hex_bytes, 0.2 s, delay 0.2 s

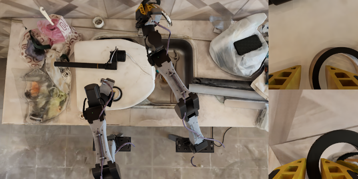R 41 980 511, -20 -13 97, 92 32 23, 18. L -135 1189 167, 21 82 54, 93 0 -36, 31. Camera 1343, 0 99 14, 100 0 0

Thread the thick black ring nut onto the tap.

6FE7A184394678C5BDFFF800800800800800800ABB
